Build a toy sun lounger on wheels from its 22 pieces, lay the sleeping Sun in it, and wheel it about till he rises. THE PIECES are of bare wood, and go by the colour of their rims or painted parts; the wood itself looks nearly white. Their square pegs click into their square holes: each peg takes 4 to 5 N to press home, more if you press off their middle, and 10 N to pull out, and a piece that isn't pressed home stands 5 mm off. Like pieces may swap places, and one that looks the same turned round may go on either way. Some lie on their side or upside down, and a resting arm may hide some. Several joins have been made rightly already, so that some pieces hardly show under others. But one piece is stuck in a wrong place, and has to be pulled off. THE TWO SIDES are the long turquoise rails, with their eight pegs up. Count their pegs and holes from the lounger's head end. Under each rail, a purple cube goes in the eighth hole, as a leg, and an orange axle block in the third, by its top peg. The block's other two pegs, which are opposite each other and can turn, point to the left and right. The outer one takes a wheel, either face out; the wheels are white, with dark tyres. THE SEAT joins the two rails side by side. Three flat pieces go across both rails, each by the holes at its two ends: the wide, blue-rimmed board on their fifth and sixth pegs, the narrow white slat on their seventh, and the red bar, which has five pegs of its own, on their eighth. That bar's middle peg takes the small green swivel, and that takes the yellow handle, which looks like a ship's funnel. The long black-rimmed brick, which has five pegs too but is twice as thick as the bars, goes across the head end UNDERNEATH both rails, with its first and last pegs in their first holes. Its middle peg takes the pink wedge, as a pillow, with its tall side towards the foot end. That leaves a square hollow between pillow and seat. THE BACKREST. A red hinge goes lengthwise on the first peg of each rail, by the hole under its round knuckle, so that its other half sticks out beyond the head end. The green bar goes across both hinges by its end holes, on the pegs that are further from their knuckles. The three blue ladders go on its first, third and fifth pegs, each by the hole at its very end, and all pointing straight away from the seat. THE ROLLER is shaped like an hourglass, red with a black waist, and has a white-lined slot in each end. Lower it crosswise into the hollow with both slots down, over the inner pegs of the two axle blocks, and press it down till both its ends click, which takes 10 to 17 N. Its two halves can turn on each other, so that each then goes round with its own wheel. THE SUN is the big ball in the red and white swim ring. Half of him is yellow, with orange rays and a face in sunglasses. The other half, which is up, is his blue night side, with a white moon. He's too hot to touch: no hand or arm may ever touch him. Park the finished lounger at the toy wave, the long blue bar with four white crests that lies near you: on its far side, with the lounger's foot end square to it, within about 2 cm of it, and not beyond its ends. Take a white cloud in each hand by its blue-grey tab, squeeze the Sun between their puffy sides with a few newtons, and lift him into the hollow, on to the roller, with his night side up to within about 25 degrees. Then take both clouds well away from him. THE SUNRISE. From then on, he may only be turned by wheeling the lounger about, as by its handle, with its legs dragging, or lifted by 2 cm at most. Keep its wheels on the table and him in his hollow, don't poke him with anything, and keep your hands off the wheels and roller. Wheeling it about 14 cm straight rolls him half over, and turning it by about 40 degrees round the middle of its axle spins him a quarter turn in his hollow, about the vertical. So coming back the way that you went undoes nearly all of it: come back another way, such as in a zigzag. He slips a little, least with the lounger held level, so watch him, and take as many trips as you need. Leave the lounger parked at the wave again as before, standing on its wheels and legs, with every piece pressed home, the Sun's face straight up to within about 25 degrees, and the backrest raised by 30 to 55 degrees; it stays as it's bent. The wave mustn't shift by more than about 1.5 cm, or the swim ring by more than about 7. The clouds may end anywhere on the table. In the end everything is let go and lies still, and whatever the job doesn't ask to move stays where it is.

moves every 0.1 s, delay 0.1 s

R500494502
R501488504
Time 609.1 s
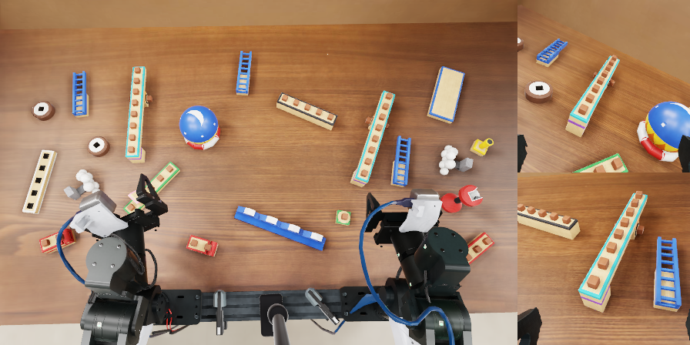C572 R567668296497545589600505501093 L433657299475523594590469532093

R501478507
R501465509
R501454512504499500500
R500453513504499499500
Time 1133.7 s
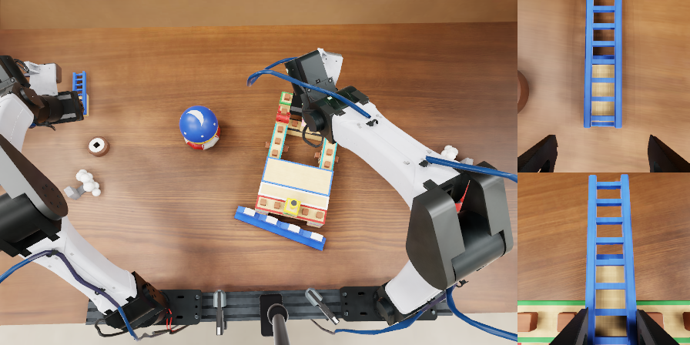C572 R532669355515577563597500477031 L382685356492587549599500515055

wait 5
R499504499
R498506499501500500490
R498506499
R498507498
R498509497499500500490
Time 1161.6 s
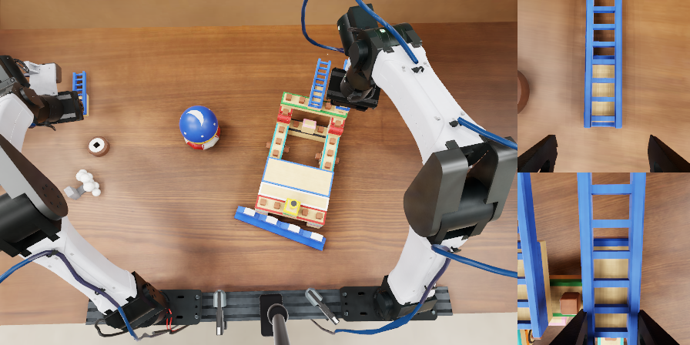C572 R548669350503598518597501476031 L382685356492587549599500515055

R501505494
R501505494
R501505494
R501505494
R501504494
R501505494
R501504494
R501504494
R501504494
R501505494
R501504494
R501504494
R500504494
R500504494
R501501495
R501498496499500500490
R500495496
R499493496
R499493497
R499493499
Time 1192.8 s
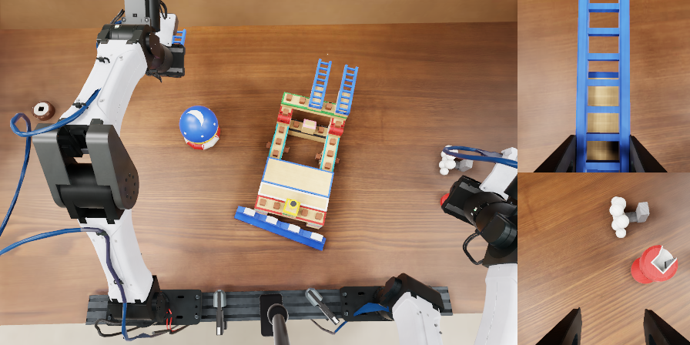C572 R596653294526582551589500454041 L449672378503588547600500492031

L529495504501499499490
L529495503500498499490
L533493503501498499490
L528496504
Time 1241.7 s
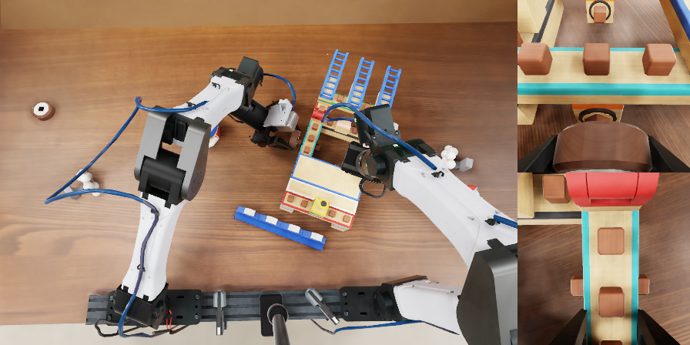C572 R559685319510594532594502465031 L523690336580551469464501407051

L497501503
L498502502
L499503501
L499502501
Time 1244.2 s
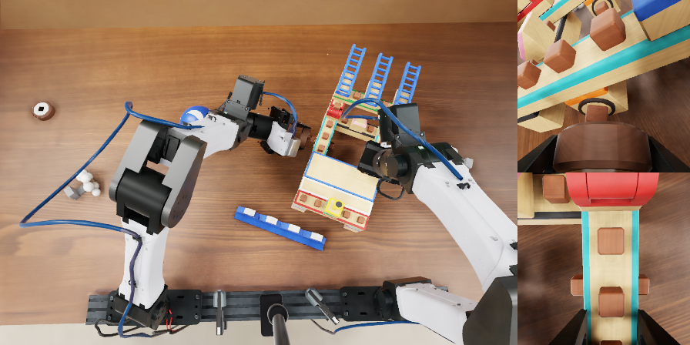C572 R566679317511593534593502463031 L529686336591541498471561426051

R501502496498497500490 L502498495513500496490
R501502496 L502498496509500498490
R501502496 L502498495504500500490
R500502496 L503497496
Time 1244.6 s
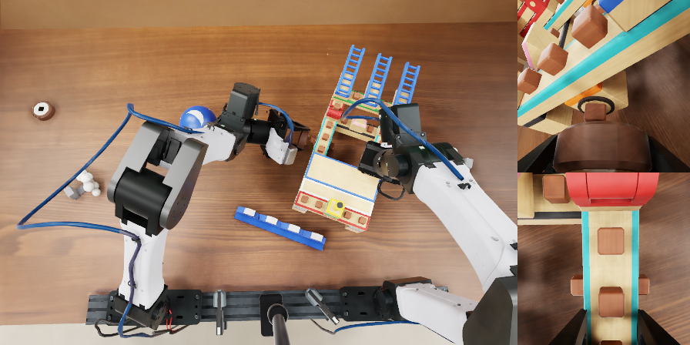C572 R566679317511594533593502464031 L529686336593536503475570434051

R500502497 L503496497
R500501498 L503495497
R500502498 L503495497
R500502498 L503496498
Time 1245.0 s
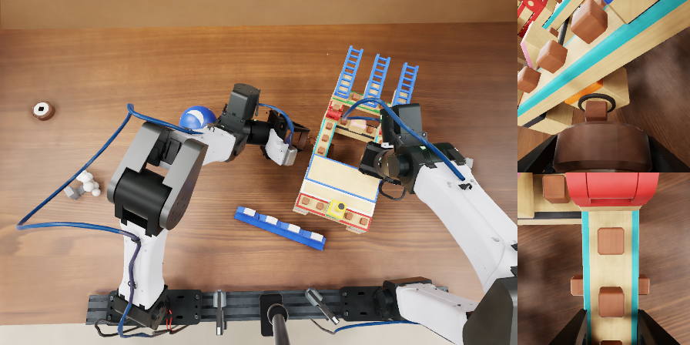C572 R566679317510594533594502466031 L529686335593537503474571434051

R500502498 L502497499
R500502498
R500502498
R500502498
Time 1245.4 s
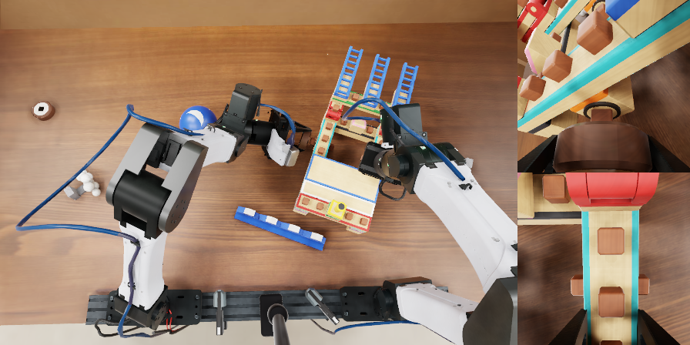C572 R566679317510594533594502466031 L529685335593537503474572435051

R500502498
R500502498
R500502498 L501500499
R500502498 L502499498
R500502498 L504499498
R500502498 L504499498
R500501499 L504500499
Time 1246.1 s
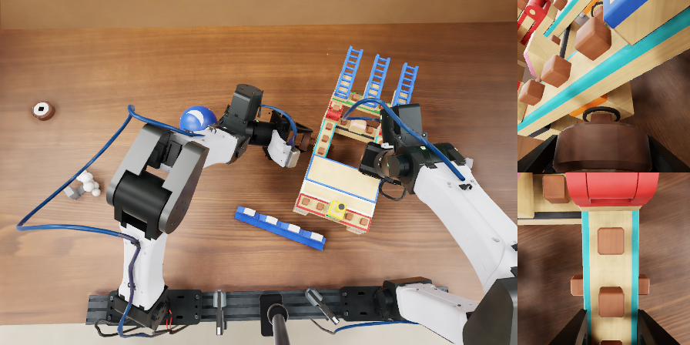C572 R566680317510594533594502466031 L530685334593537503474572436051

L503500499
L503500499
L503500498
L502499498
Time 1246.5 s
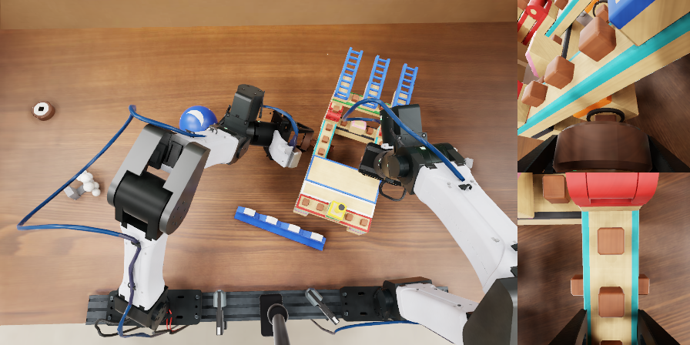C572 R566680316510594533594502466031 L531685335593537504474573437051

L502500498
L502500498
L502500498
L502499498
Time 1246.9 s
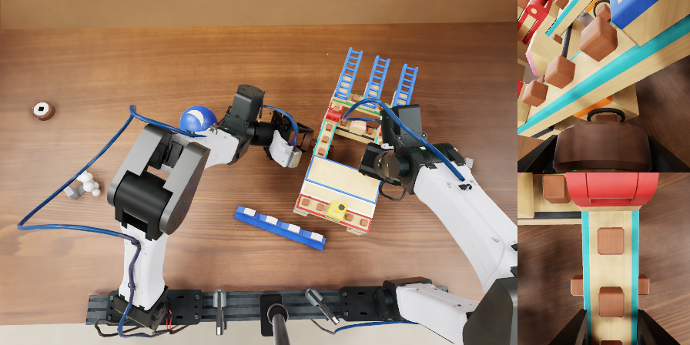C572 R566680316510594532594501466031 L531685335593537504474572436051

L502499498
L501499498
hold
L501499498
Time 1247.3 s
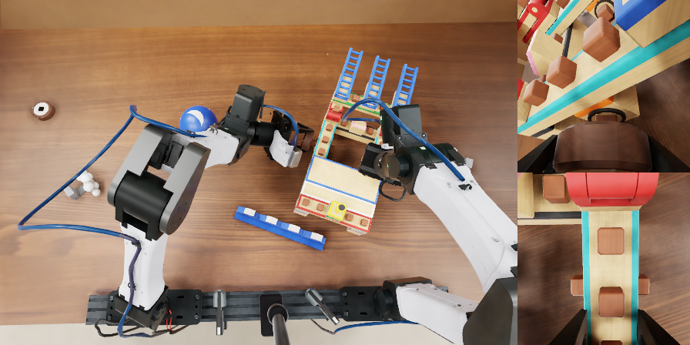C572 R567680316511594532594501465031 L531685334593537504474572435051

L501499498
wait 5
L498500500
L495501501
L493502502500500499490
L492501502
L493501502
L493501503
L493501503
L493501503
L493501503
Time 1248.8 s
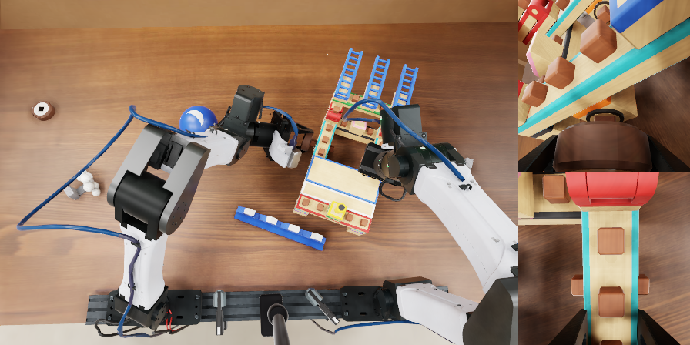C572 R566680316510594532594502465031 L530685334593537504474571435051

L494501503
L496502503
L497502503
L498502503
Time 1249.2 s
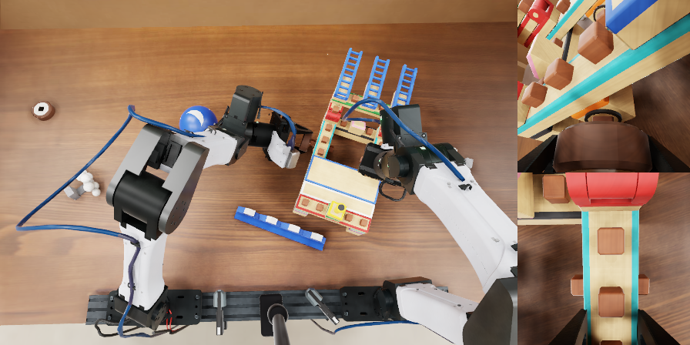C572 R566680316510594532594502465031 L530685334593536503474572435051

L498502503
L498502503
L498502503
L499502503
L499502502
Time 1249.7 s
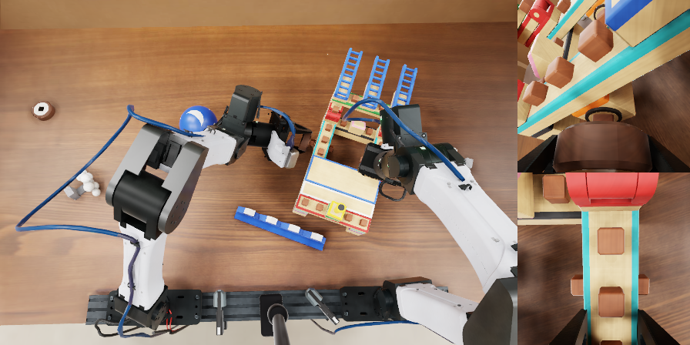C572 R566680316510594532594502465031 L530685334593536503475572435051

L500502502
L500502502
L500502502
L500502502
L500501502
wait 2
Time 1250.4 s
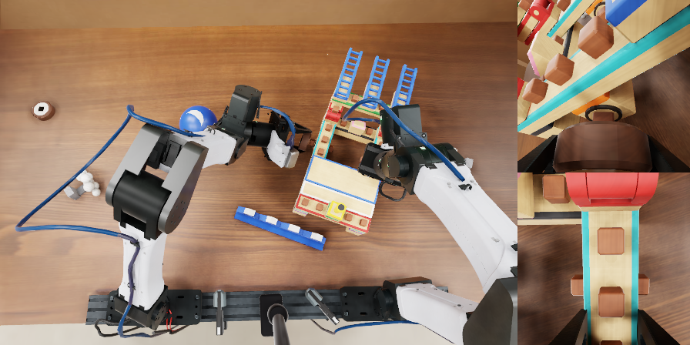C572 R566680316510594532594502465031 L529685334593536503475572435051

hold
L502501499
L504501498
L505501497
L506501497
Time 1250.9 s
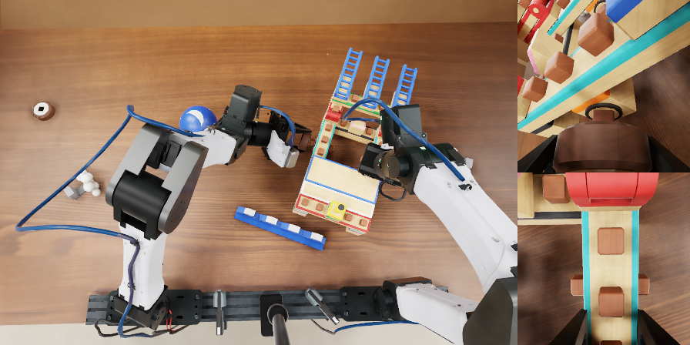C572 R566680316510594532594502465031 L529685335593536504475572436051

L506501496
L506501495
L506501495
L506502494
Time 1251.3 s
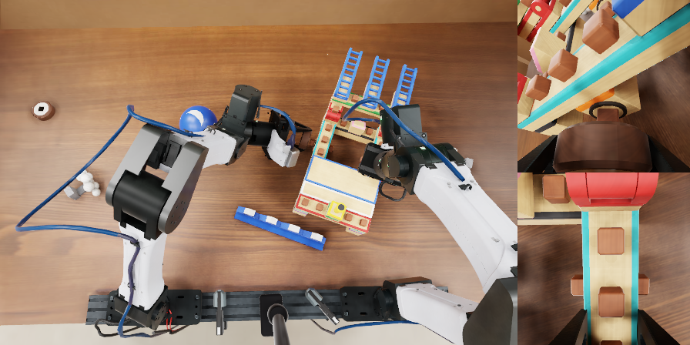C572 R566680316510594532594502465031 L530685335593536505475573436051

L505502495
L505502495
L505502495
L504502495
L502502496
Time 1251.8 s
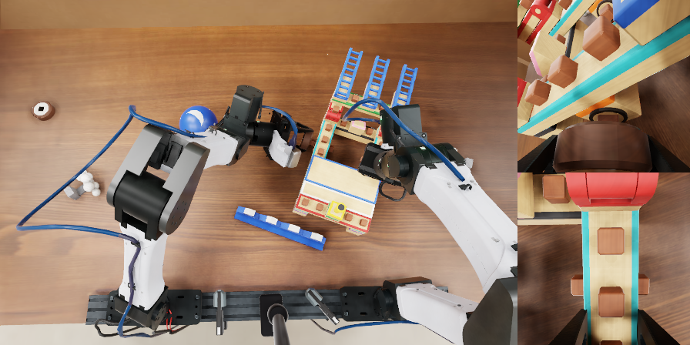C572 R566680316510594532594502465031 L531685335593536505475573436051

L501502497
L500502497
L500502497
L500502497
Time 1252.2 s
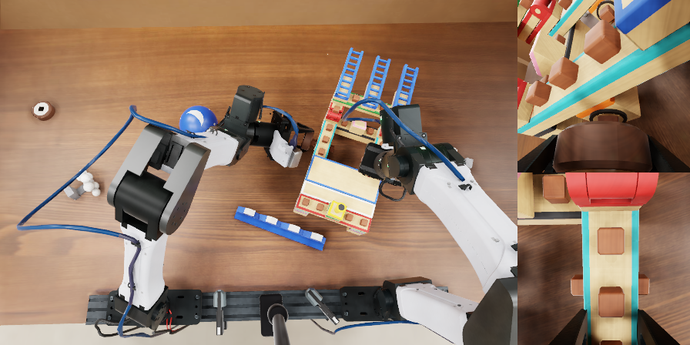C572 R567680316511594532594501465031 L531685334593536505475572435051

L501502498
L500501498
L501501498
hold
L498501500
L495501501
L492501502
L492501502
L494501502
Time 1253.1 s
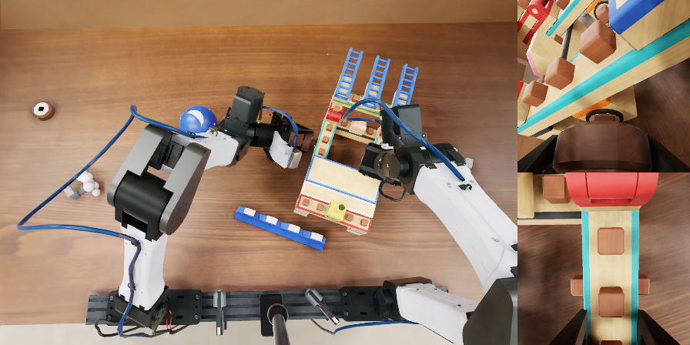C572 R567680316511594532594501465031 L531685334593536505475572435051

L495500501
L495500501
L495501501
L495500501
L495500502
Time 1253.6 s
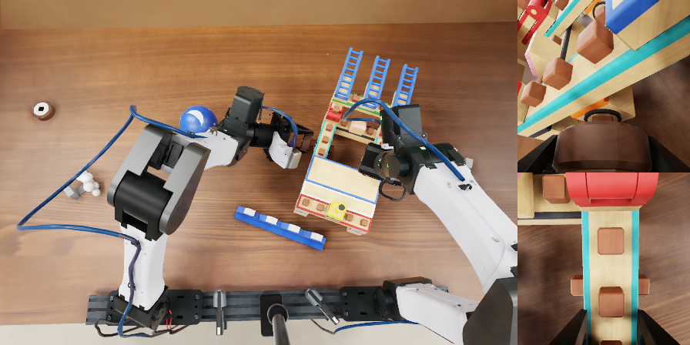C572 R566680316510594532594501465031 L530685334593536504475572435051

L496500502
L498500503
L499500503
L499501502
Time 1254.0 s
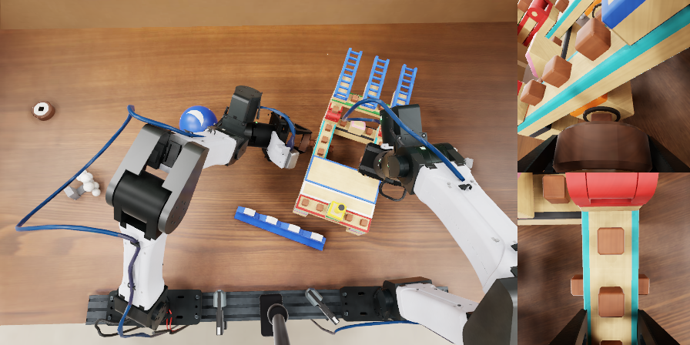C572 R566680316510594532594502466031 L530685334593536503474572435051

L499501502
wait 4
L502501499
L504500498
L505500497
L506500497
L505501498
L506501497
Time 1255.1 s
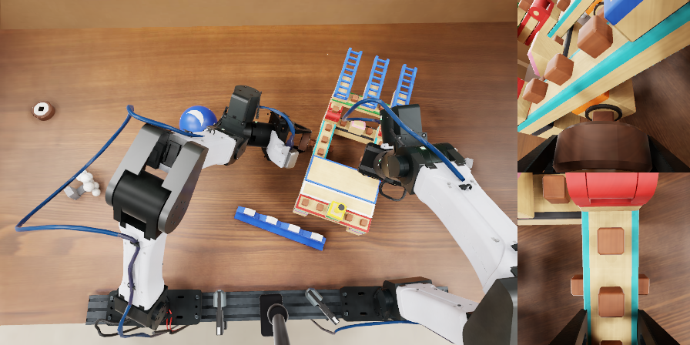C572 R566680316510594532594502466031 L529685334593536504475573436051

L506502497
L505502497
L505502497
L504502497
